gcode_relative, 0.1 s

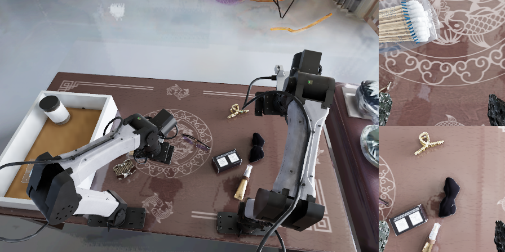R 281 -277 313, 49 -1 -87, -2 -100 0, 94. L 197 102 112, 16 2 -99, -16 -99 -4, 86. Camera -158 -44 858, 55 3 -83, 5 -100 -1

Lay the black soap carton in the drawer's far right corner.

T2 G91 G1 X2.0 Y-12.5 Z-0.9 A0.0 B0.1 C-2.4 S86.2
